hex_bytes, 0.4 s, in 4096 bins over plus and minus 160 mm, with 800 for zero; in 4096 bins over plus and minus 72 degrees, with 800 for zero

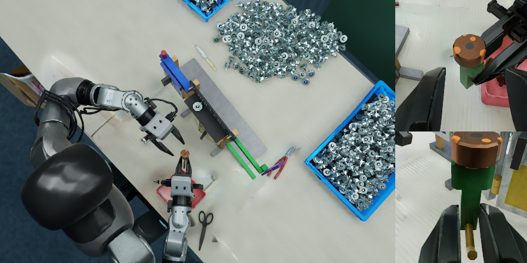R -37 905 66, 6 25 97, 100 1 -6, 11. L -59 856 97, 63 46 -63, -68 -6 -73, 37. Camera 1013, 0 99 16, 100 0 0

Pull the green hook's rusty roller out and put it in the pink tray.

7FA7FF801800800800FFF7FC7FC8057FD7FB7FC8A3
